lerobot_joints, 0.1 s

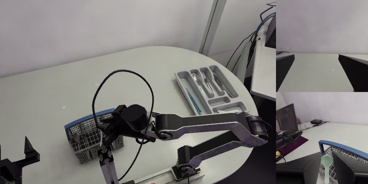R joints 66 54 38 -7 17 20, 185 -14 271, 63 68 -38, 66 -72 -20, 23. L joints 4 1 2 -1 5 -4, 238 292 232, 100 0 1, 0 -100 3, 89. Camera -213 -5 867, 62 -23 -75, -34 -94 0
{"right_j1.pos": 66.5, "right_j2.pos": 54.1, "right_j3.pos": 37.9, "right_j4.pos": -6.5, "right_j5.pos": 16.7, "right_j6.pos": 20.0, "right_grip.pos": 26, "left_j1.pos": 3.7, "left_j2.pos": 1.4, "left_j3.pos": 2.0, "left_j4.pos": -0.8, "left_j5.pos": 4.5, "left_j6.pos": -3.7, "left_grip.pos": 100}

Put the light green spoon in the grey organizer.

{"right_j1.pos": 60.7, "right_j2.pos": 47.1, "right_j3.pos": 38.4, "right_j4.pos": -16.5, "right_j5.pos": 13.2, "right_j6.pos": 24.8, "right_grip.pos": 0, "left_j1.pos": 3.7, "left_j2.pos": 1.4, "left_j3.pos": 2.0, "left_j4.pos": -0.8, "left_j5.pos": 4.5, "left_j6.pos": -3.7, "left_grip.pos": 100}
